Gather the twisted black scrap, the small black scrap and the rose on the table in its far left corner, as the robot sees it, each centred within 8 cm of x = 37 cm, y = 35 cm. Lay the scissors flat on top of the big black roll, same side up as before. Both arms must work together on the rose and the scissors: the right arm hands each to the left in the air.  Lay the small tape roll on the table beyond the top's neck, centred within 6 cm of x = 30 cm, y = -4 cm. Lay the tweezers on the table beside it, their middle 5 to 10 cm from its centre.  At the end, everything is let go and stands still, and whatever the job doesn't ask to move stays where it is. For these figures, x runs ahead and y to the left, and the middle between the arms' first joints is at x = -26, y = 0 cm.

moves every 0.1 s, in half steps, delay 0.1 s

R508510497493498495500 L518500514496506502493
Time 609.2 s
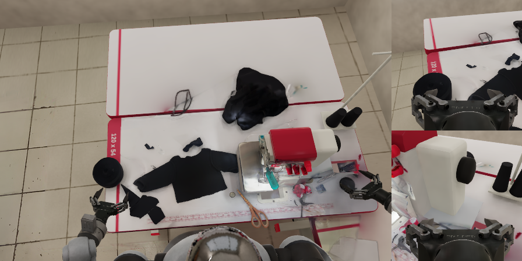C567 R654798324458561568586502552102e634743202 L420794312515558580598501481102e430746166

R514520497489494491500 L535500528492514505493
R527540493478488482500 L570494557489528511480e373504570
R539558486469484475500e553434545 L590496575486536516484e281442621
R543562485463482470493e558424556 L611498585482544516473
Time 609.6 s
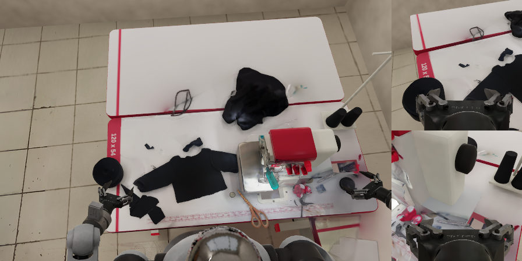C567 R658804323460571558583500556102e638738206 L429794321521564574595504469087e412744178

R546568483460482468493 L613510579476546519481
R539558488467484473493 L605520583476546521478e337296825
R535550488472488479500 L600528586478544522487e442194886
R527538489480492484500 L588546589476544525488e548204879
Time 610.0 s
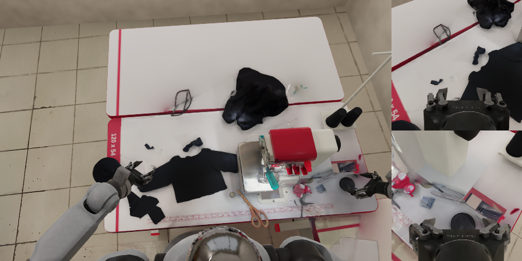C567 R666816321471589534575499566095e648726218 L453794337535576555580506441059e374714229

R519526492487494487500 L603558600475550527494e624280857
R511514493491496495500 L620566610476552525500e668372814
R506504497e505488512 L626568611478552522500e683448752
L590556591484538518500
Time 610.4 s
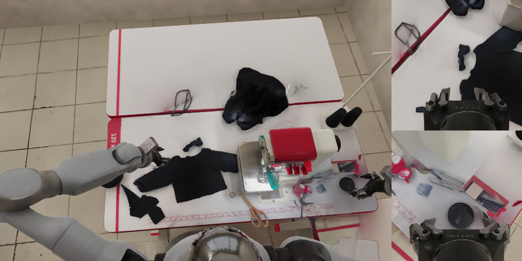C567 R669820320476594525572500569095e650722224 L473805352536588529556504417051e391678286

L557544579487526513500
L542530556491520509500
L531520545495514507500
L510512523496506504500e543498524
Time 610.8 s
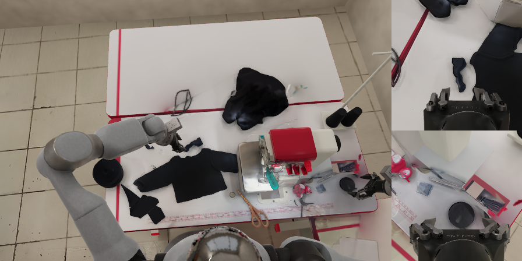C567 R669820319476594525572500569095e650721224 L487814365533594512537499407051e414679309

L503504512e521494510
L494500503
hold
hold
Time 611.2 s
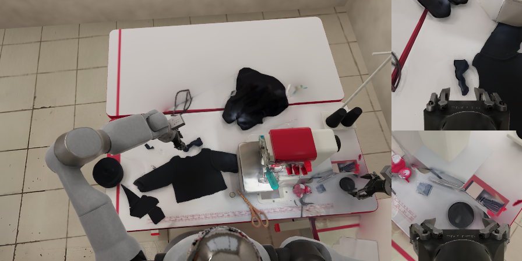C567 R669820319476594525572500569095e651721225 L487814367532594512536499407051e419680312

hold
R497532506 L504524500500496500500
R495562513 L508550501502492500500
R496558504 L514564499500494500500
R498538500 L518562500500496500500
R498522504 L517544508
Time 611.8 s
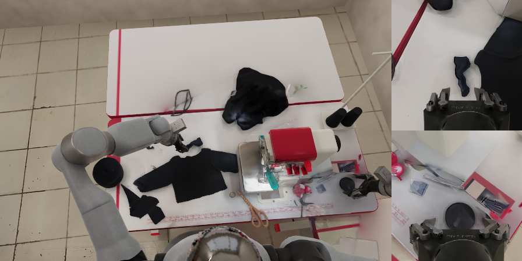C567 R668829321476594525572500569095e652720230 L488823367531594514540500408051e420685314

R496516500 L513532505
R498512502 L509518507
R496510500 L506516503
R498506500500500500460 L506512503e515502506
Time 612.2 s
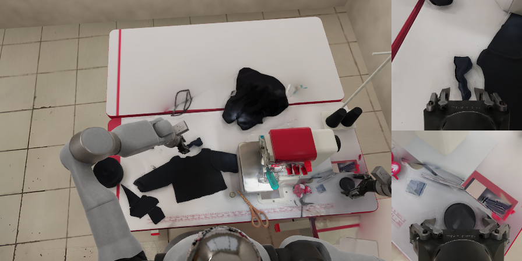C567 R668832322476594525572500569095e652719232 L490829368531594514541500409051e423690316

R498502500500500500460 L508510501e517500506
R498502498500500500460 L502506502500498500460
R497504492498500500460 L500502504500498500460
R497504492498500500460 L500502502500500500460
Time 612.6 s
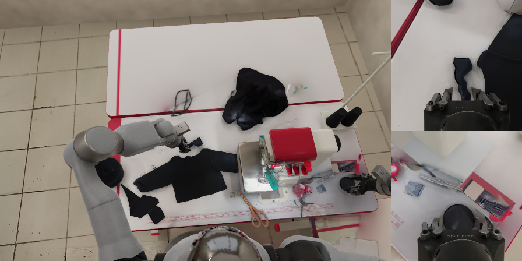C567 R668832323476594526572499569065e652719232 L491831368531594514541500409031e425690317

R497506492498500500460 L500502500500500500479
R497506492498500500460 L502502498500500500482
R497506492 L502502498500500500482
R497504492 L502502498500500500482
R497504492
R497504492
R497504494
R495484492 L491480495
R495462492 L485458492
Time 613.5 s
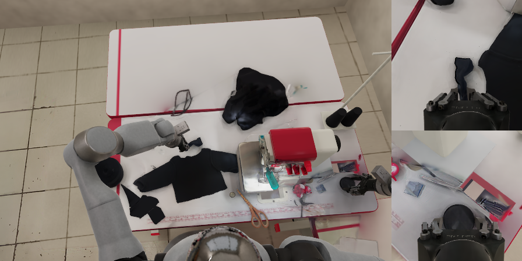C567 R668831322477594525572499569065e652719231 L491830368531594514542500409019e424690317

R458440484497496506490 L442440502500492500490
R423432472495494509490 L407436510500484500490
R389448457491490513490 L370462522500474500490
R374462451490488515490 L364486528500468500490
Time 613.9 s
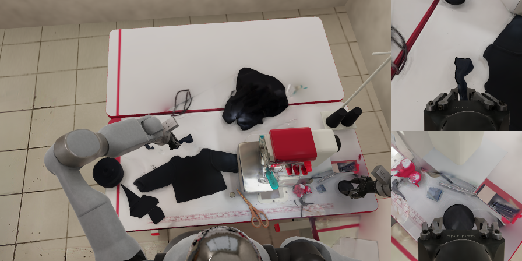C567 R658822316472594520571506571065e650721223 L478820369530594517549500413019e415683310

R370470445488486515490 L354500531500466500490
R369470443488486515490 L355496539502466502490
R369470443487486513490e495476472 L353494540502466502490
R370472445489486513490e498468478 L353494538500466500490
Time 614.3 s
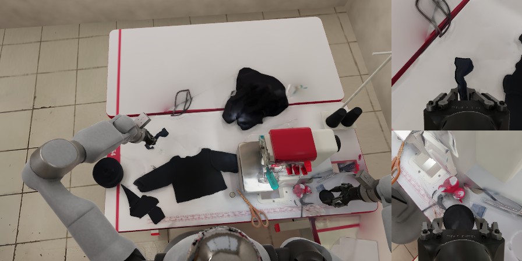C567 R629815303460591507562522575065e647721214 L446820375525594524570500428019e402683301

R366476448489488513490 L351496540500466500490
R364478452491490513490 L350496542502466502490
R362482464497492510490 L357506535502468502490
R358486469499496508490e502484498 L361512533500470502490
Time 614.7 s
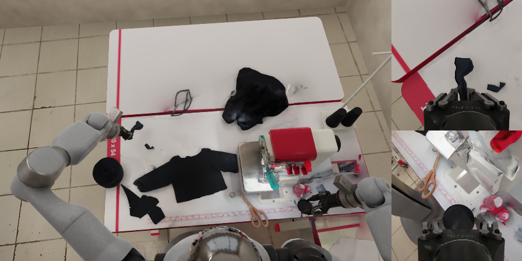C567 R607812295453588499556531577065e647718211 L421820382520594528583500444019e396686297

R353490477501498506490e507484509 L404536522500480502490
R355494479 L440552518502488502490
R351494483504498504490 L477548506
R353496481504498504490 L491530507
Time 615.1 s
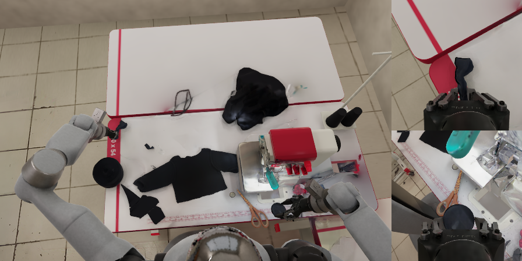C567 R575811293450587502557531576065e649713218 L404829384515594530589500455019e395693298

R353498475502498502490e532460617 L499510508502498500520
R355496477502496502490 L500504504500498500520
R354496485504494502490 L498478502500500500517
R355494499506494501490 L498456502500500500505
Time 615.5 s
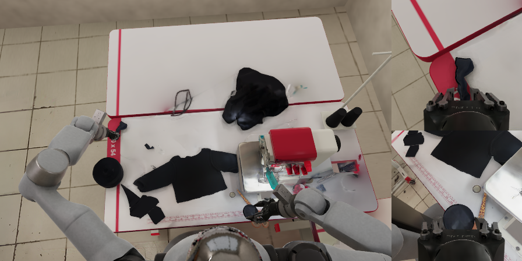C567 R550811291450586505558529576065e652707241 L405830385515594531589500455035e395694298

R369494532510490495490 L504416502502496500500
R383496557513486489490e393468769 L512392495502492500500
R406492600519482486490e376456718 L546400483508472499500
R431492624520480482490 L575422468510454499500e476438442
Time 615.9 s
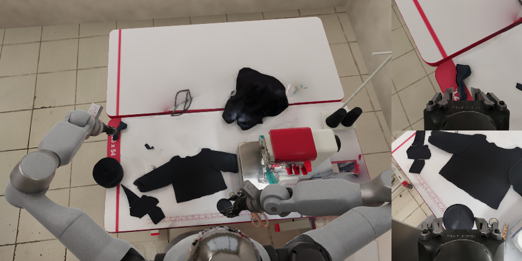C567 R525810299453588508556522580065e641702290 L405814385512593534593502462037e392685292

R447496646520484482490 L605472447508452497500e491464469
R451496648518486484490 L599504451510450499500
R461502649515490488490e399442569 L597534446510446499500
R465506648513492491490e398438559 L592542452510446499500
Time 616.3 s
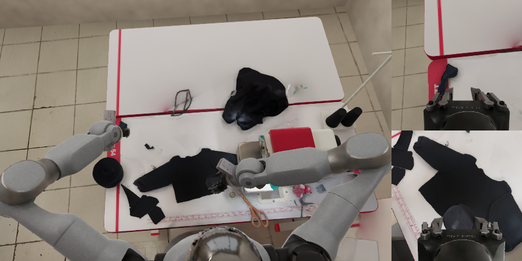C567 R514810324463592513547506588065e620695313 L421809379496590544600504502037e390680288

R482516655509496489490 L588552455510448499500
R486522652505498493490 L578554460510448499500
R490526654e423488534 L567552465508456499500e536576557
R492526650502502498490e413490535 L556544474506462499500e531582543
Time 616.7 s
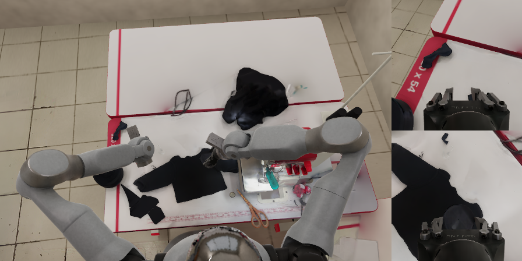C567 R510814352467593515544501590065e604689322 L436818371478586546591502541037e398689299

R497534643504502496490 L539534484506470499500
R496540633 L529522493504480500500
R497556583 L510508499502490500500e500530502
R497560549e454542517 Le487524491
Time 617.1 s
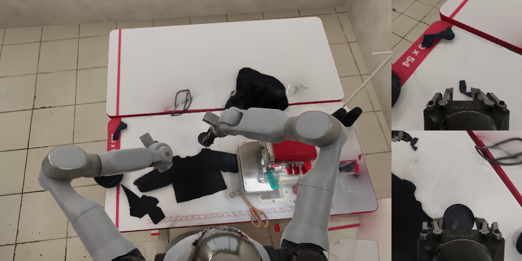C567 R509822377468593516544499590065e590692328 L443825367470585543582500557037e403700306

R497550514e465528512 L496498502
R499534506 L498498504
R496514504500500500520 L498498504
R496504500500500500520 L498498502
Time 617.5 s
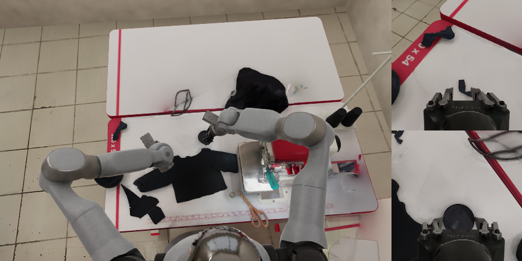C567 R509831381469594517545499589066e584697330 L444825367469585543582500558037e401703305

R494498501500500500518 L498498502e493508495
R496498500500500500506 Le493508495
R496498500
R496496502
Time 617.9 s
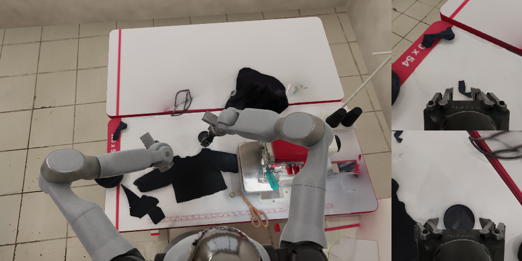C567 R509831381469594517545499589084e584698330 L443825368469585544582500558037e401704304

R496498502
hold
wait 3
R508478495 L498512502493502495500
R515458488 L497524506487504489500
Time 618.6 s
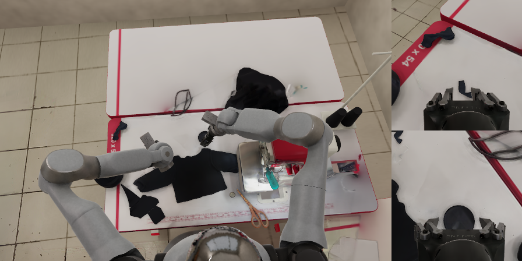C567 R509831381469594517545499589084e585696330 L444825367470585543582500557037e401704304

R523440449500504500494 L489526511489500491500
R525436409498508500494 L489524513493500495500
R520454365496510500486 L495520509
R514472350498512502489e549454471 L497514506
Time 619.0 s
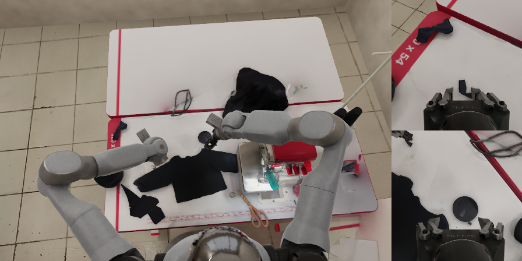C567 R515818368471594520551497586076e595687325 L442830369475590537583500556037e399706303

R511484336496512502483e539466474 L500510504
R517484337496512500488 L500508504
R515482340496512500483 L500506502500500500463
R515482338496512500488 L502506498498500500463
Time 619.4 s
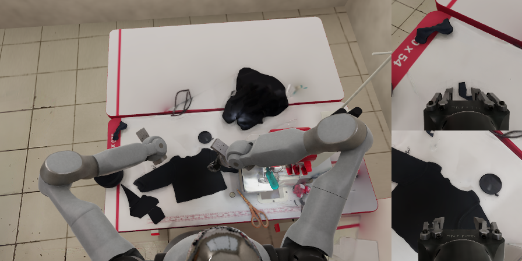C567 R517815342473594523559498580059e602682321 L441831370475589537583499556032e399706303

R519484339496512500483 L504506496498500500474
R523486341496514502488 L504506496498500498484e498510496
R555500355496516502485 L504506496498500498484e496510496
R585514368494516501491 L501506494500500500484
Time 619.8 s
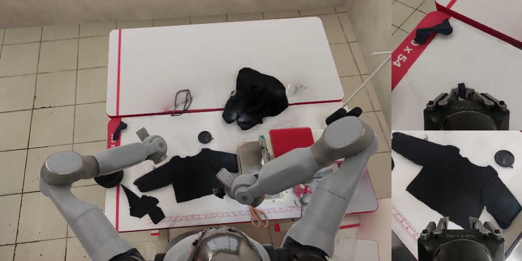C567 R522812315475593526568498573041e608684318 L442831371475590537582499557016e399707303

R615530411494518499493e593536448 L501506494
R629540446494518499500e614520420 L501506494
R622542475496518498500 L501506494
R605538487498516500500 L501506494
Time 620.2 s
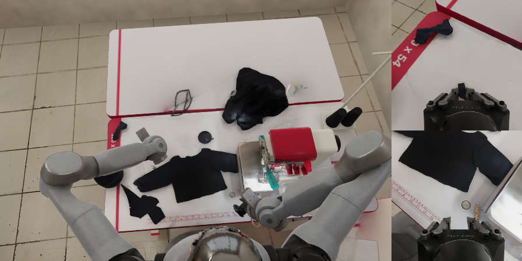C567 R544818300478594527576499565033e624689308 L441831371475589538582499557016e399708303

R576528498498512500500 L501506494
R558520500498510498500 L501506494
R528508503 L501506494
R510504499 L501506494
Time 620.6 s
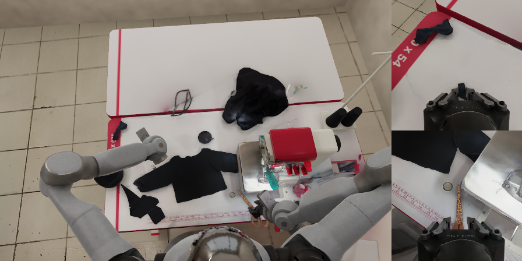C567 R558823299480594528580500560033e634687298 L441831371475589538582499557016e399708303

L501506494
L501506494
L501506494
L501506494
L501506494
L501506494
R496514502500498500500 L498482496
R492528503500496500500 L496460496
R494532505 L456444525
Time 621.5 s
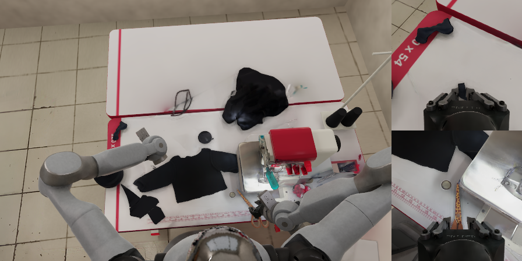C567 R558825299479594528580500560033e634688298 L441830370475590536582500557016e398706302

R496530504 L421442549502502498490
R497522506 L388464568
R496516504 L381490571504500502490
R498510504 L411526550e489520489
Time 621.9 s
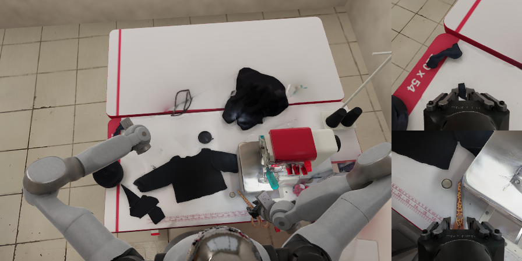C567 R557830300479594527579500561033e631693302 L426822379477590537584499555016e392702296

R500510502 L443550530e502532504
R500506502500500500468 L481550510
R502504502500500500468 L491530507
R500502500500498500478 L498514504502502500520
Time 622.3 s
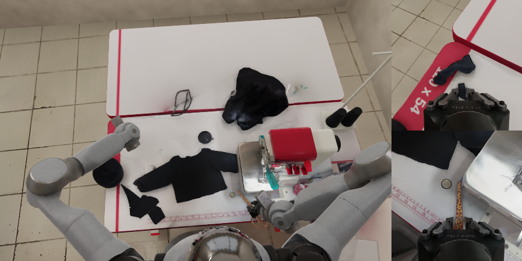C567 R557831301479594528579500561020e631695303 L416830384476590538583499555016e392706296

R500502500500500500484 L498506502500502500520
R502502500500500500484 L498500502500500500517
R502502500500500500484 L498500500500498500505
hold
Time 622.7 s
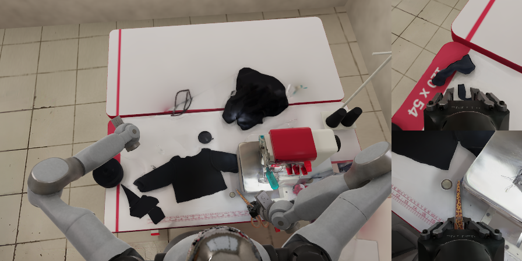C567 R556831301479594528579500561017e631695303 L416831384476589538584499555034e392707296

hold
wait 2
R500478500 L505482491
R498456500500498500490 L512462483500502500500
R455434495500476500490 L536434462502518500500
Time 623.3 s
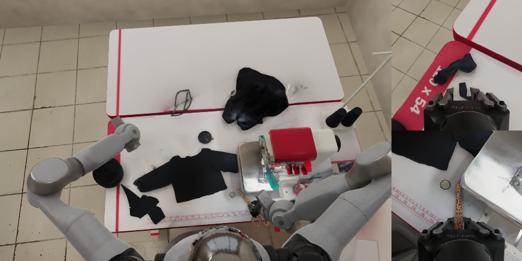C567 R557829301479594528579499561017e630692303 L416830383476590537583499555034e391706294

R421424492500456500490 L558418444504534500500
R391434495500442502490 L580426423504550496500
R383450496500436502490e423460554 L590434418504560496500
R382464502502434502490e415470555 L591442412504562496500
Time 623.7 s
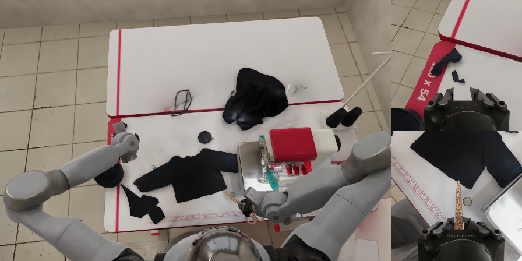C567 R541817299472594518556500583017e621681308 L426815371487588545595498531034e383698282

R383468512502436502490 L592440416506564495500
R386476524502436502490 L590446416506564495500
R387480536504436502490 L590450416506562495500
R406490544504446500490 L590460414506562495500
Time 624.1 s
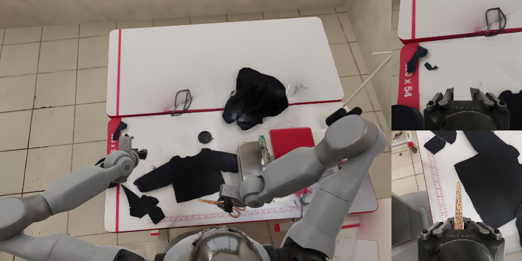C567 R515812301465594501507502600017e601675319 L445803352513586548598496480034e374696263

R418494545504454502490 L589468412506562497500
R444498538504468500490 L587482410504562498500e492502459
R459500528502478500490 L589490410504562496500e495496474
R477500514502488500490e491508507 L585502409504560498500
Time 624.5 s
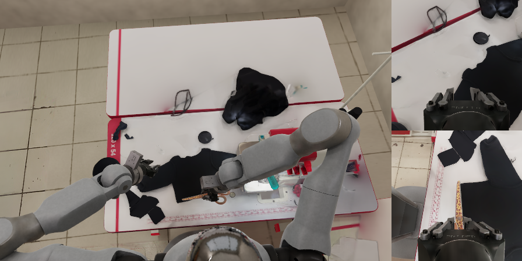C567 R503811307466594493481501598017e588672323 L463799335536584540578496438034e372697254

R491498509e508512503 L587508406504560498500
L587510408504562498500
L585514407504560498500
L572512420504552498500
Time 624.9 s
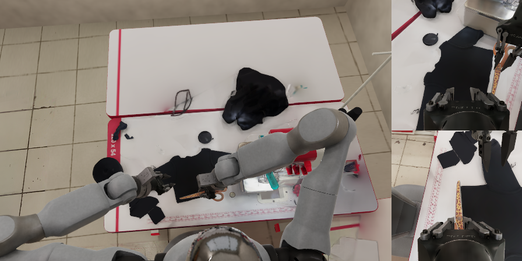C567 R502811308466594493480500598017e587673323 L478801319549583526549498413034e373695257

L563510429502546498500e525466568
L543508451502532500500e524468560
L528504465502522500500
L514500484502512500500
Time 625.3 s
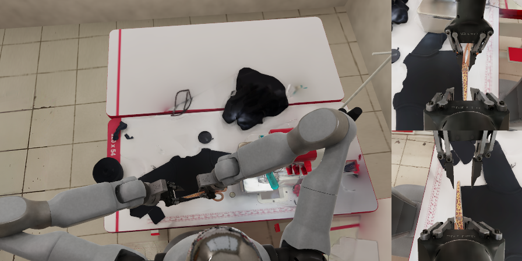C567 R502811308466594493480500598017e587673323 L489803306556582513523500403034e377691268

L505500493
hold
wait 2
L514516501
L524534503
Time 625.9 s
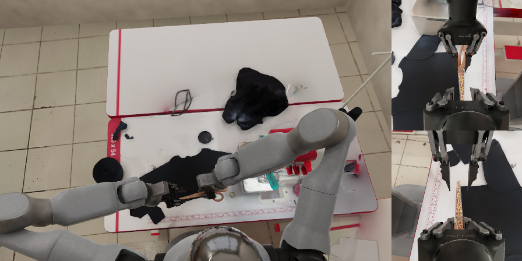C567 R502811308466594493479500598017e587673323 L491804305556582511519500402034e378690271

L525536505
L519530508
L515520506
L509514505
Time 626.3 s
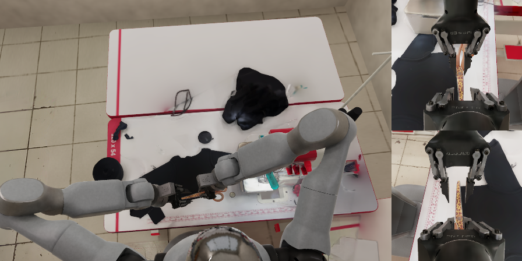C567 R502811308466594493479500598017e587673323 L495810305556582511519500402034e382692281

L504506504500498498466
L502502504500498498466
L500500504502498500477
L500500500500500500488
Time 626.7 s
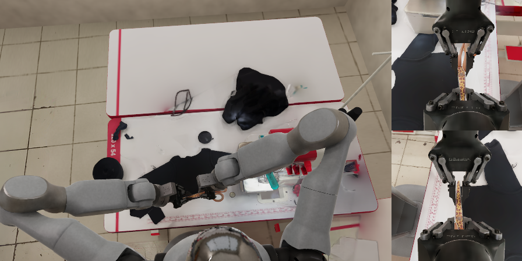C567 R502811308466594493479500598017e587673323 L496811306557582511520500402013e383693283

L500500500500500500488
L500500500500500500488
hold
hold
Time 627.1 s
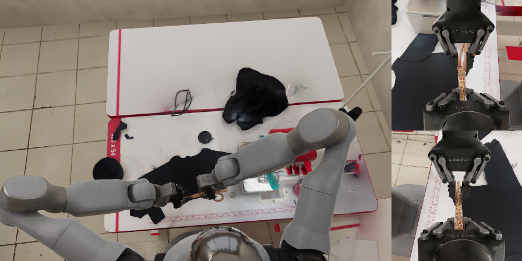C567 R502811308466594493479500598017e587673323 L496811306557582511520500402013e383693283

R500500500500500500520
R500500500500500500520
R508480495500500500517
R515460488500500500506
R547442465500502502500 L480498498
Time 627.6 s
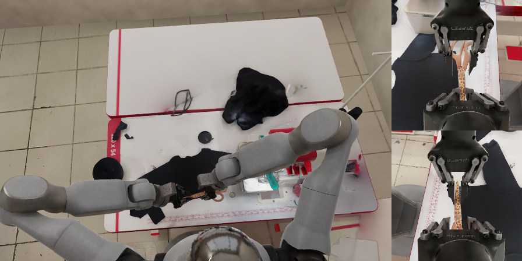C567 R503808308466594494480499598035e590671321 L496811306557582512520500402013e383693281

R573436450502502502500 L461494494
R602478437506504503508 L424492502
R616520436509506505508 L397490513
R627548426502508504510e595520450 L377492533
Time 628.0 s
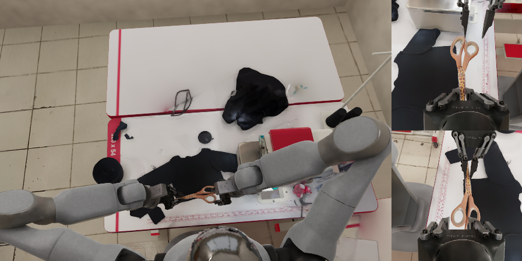C567 R518801301463593500482493598040e606664311 L485810304557582510518500402013e377693269

R624552435503508506506e593526444 L372492544
R631546448503510506507 L367494550502494500490e475570362
R638540457500510504505 L365496550500494500490e487586377
R643526479498510504500 L365494550500494500490
